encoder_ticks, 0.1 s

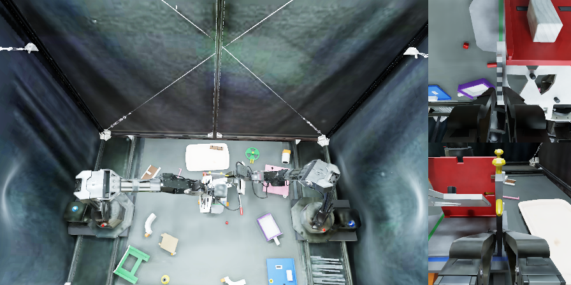R joints -37 18 47 -42 -50 18, 172 -42 76, 4 93 -36, 100 -5 0, 6. L joints 9 8 16 -15 28 22, 57 -25 144, -3 -61 -79, 100 -5 -1, 6. Camera -212 12 1254, 44 -1 -90, 2 -100 2
1630,2255,2583,1565,1476,2251,6,2155,2139,2235,1880,2366,2298,6

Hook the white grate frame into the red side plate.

1630,2255,2583,1565,1476,2251,0,2167,2134,2257,1867,2364,2320,0
